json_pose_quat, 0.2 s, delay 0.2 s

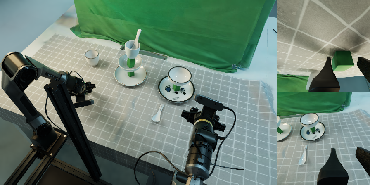R 231 -284 218, 81 4 -58, 1 -100 -6, 45. L 278 299 25, 47 34 -82, -58 82 1, 58. Camera -255 -230 875, 58 23 -78, 38 -92 0
{"right": {"position": [0.231, -0.284, 0.218], "rotation": [0.028, -0.888, 0.011, -0.458], "gripper": 0.045}, "left": {"position": [0.278, 0.299, 0.025], "rotation": [0.287, -0.288, 0.908, 0.098], "gripper": 0.058}}

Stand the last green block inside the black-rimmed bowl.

{"right": {"gripper": 0.046}, "left": {"position": [0.279, 0.297, 0.022], "rotation": [0.286, -0.291, 0.908, 0.090]}}
